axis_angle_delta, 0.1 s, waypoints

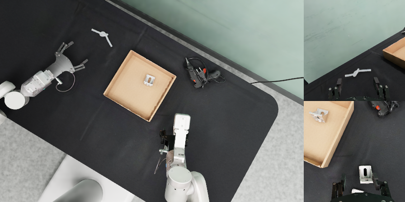R 509 -210 74, 45 21 -87, 41 -91 -1, 58. L 577 232 82, 94 -30 -13, -33 -88 -35, 70. Camera 512 -116 889, 6 4 -100, 51 -86 0

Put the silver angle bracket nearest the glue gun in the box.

right position: -0.6 -1.0 -0.3; rotation: 0.05 -0.02 1.00 1.0; gripper: 5.9
